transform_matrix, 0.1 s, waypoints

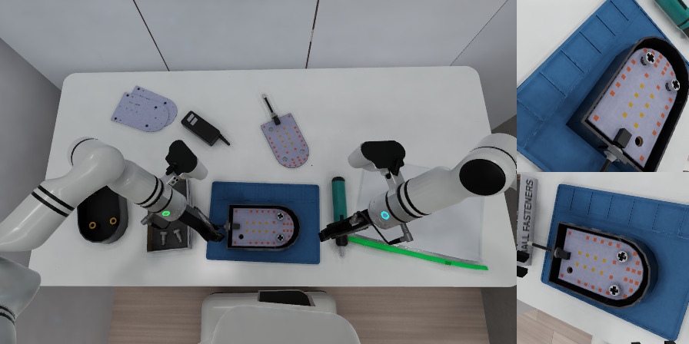R 232 -122 162, -18 46 -87, 24 -84 -49, 22. L 239 119 99, -24 -44 -87, -68 -56 47, 21. Camera 157 -2 852, 28 4 -96, 2 -100 -3
right matrix: 0.954 0.239 -0.179 0.232 0.296 -0.837 0.460 -0.122 -0.040 -0.492 -0.870 0.162; gripper: 0.022
left matrix: 0.695 -0.679 -0.237 0.239 -0.700 -0.562 -0.441 0.119 0.166 0.472 -0.866 0.099; gripper: 0.021

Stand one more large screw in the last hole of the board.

right matrix: 0.955 0.238 -0.176 0.232 0.294 -0.836 0.463 -0.122 -0.037 -0.494 -0.869 0.162
left matrix: 0.761 -0.598 -0.253 0.240 -0.648 -0.676 -0.351 0.136 0.039 0.430 -0.902 0.100; gripper: 0.020
